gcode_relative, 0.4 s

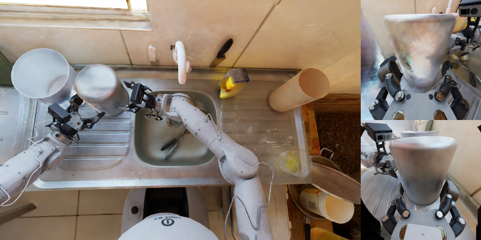R 551 188 111, 21 98 0, 98 -21 -1, 103. L 513 289 112, 80 -60 0, -60 -80 0, 104. Camera 284 9 866, 21 -8 -97, -2 -100 8

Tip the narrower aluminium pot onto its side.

T1 G91 G1 X1.4 Y1.0 Z-0.5 A-0.3 B-0.4 C0.0 S82.1
T2 G91 G1 X1.0 Y0.2 Z0.2 A0.1 B-0.1 C-0.1 S82.1
